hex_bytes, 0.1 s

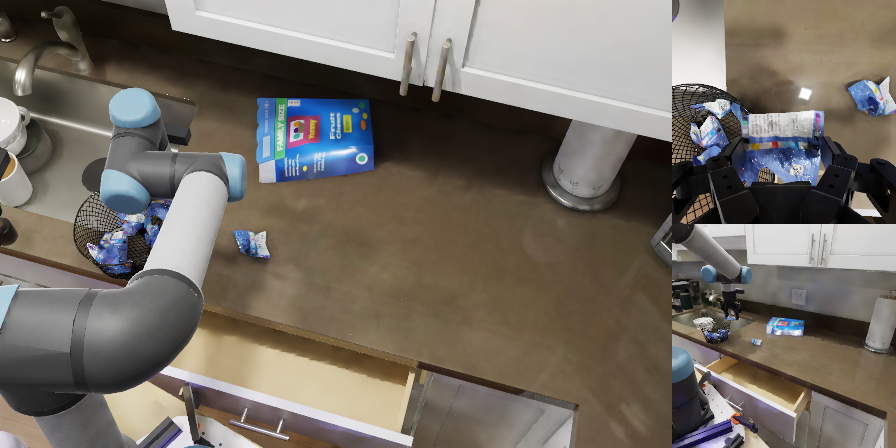R -324 1217 760, -1 100 0, 98 0 -22, 67. Camera 1371, 0 86 51, 100 0 0

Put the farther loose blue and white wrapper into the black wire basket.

7B87097F87FF7FF782532
